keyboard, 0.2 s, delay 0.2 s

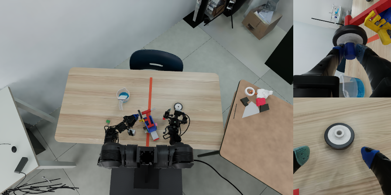R 205 1286 366, 25 51 82, 96 1 -29, 86. L -76 1203 309, 79 8 61, 9 97 -25, 17. Camera 1324, -1 94 35, 100 1 0

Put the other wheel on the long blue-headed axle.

L> x17
